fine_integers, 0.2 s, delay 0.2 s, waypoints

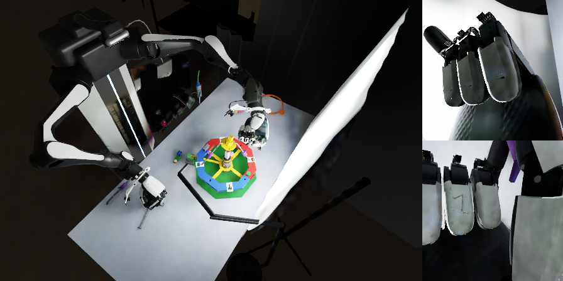R 390 -252 12, 7 -17 -98, -93 -36 0, 15, tips 39 88 66, 40 48 70, 23 74 8, 39 72 -5, 53 72 -17. L 621 113 408, 59 -48 65, 49 -42 -76, 36, tips 30 -104 72, 31 -42 75, 20 -74 9, 32 -73 -5, 47 -73 -20. Camera 792 -290 1024, -36 40 -84, 74 67 0
39034,-25225,1153,24990,-17164,2328,1456,3931,8782,6553,3962,4826,7049,2329,7368,815,3868,7185,-488,5264,7234,-1685,62118,11322,40792,-4705,9619,-21000,3650,2968,-10396,7246,3068,-4163,7510,1951,-7385,886,3221,-7286,-457,4731,-7272,-1989

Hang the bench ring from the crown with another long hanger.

38957,-25190,1153,25008,-17050,2172,0,3932,8788,6554,3962,4822,7050,2329,7368,815,3869,7185,-487,5264,7233,-1685,63889,10126,37956,-7415,10382,-20972,4395,2962,-10431,7254,3072,-4230,7491,1950,-7385,886,3212,-7286,-467,4729,-7272,-1991
